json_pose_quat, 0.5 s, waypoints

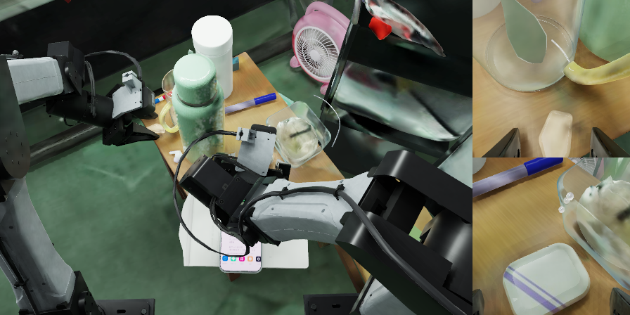R 274 -53 39, 75 -16 -64, -20 -98 0, 81. L 368 149 18, 8 -72 -69, -99 -11 -1, 45. Camera -24 -24 718, 41 1 -91, -2 -100 -2
{"right": {"position": [0.274, -0.053, 0.039], "rotation": [0.042, 0.900, -0.094, 0.423], "gripper": 0.081}, "left": {"position": [0.368, 0.149, 0.018], "rotation": [0.261, 0.683, -0.614, 0.297], "gripper": 0.045}}

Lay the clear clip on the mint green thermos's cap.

{"right": {"rotation": [0.043, 0.900, -0.094, 0.423], "gripper": 0.080}, "left": {"position": [0.367, 0.146, 0.014], "rotation": [0.266, 0.683, -0.613, 0.295], "gripper": 0.008}}
